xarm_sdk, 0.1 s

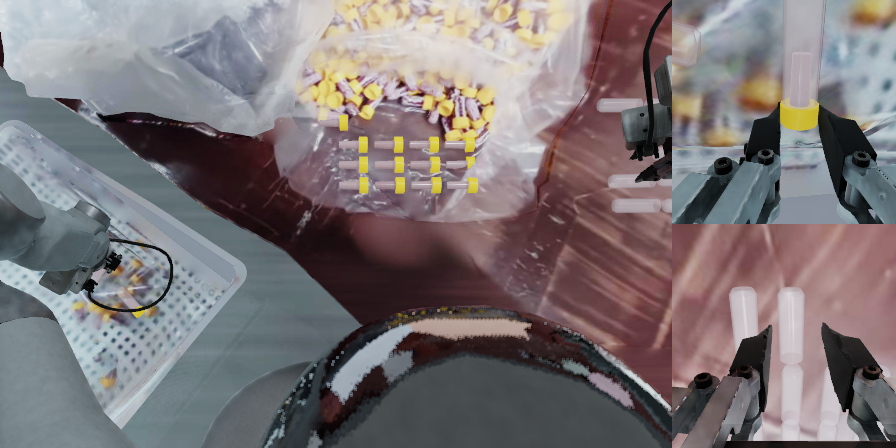R 412 -376 506, 0 0 -100, 100 1 0, 31. L 388 521 61, 12 20 -97, 49 84 23, 22. Camera 109 39 1233, 29 0 -96, 0 -100 0
right.set_servo_cartesian([412.2, -376.4, 505.5, -179.9, -0.1, 90.7])
right.set_gripper_position(286)
left.set_servo_cartesian([387.9, 520.8, 60.8, 166.6, 0.0, 149.9])
left.set_gripper_position(204)

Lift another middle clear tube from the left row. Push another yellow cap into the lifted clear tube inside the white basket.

right.set_servo_cartesian([411.3, -380.3, 500.4, -179.9, -0.1, 90.3])
right.set_gripper_position(290)
left.set_servo_cartesian([389.6, 524.3, 54.9, 166.4, 0.1, 149.8])
left.set_gripper_position(0)
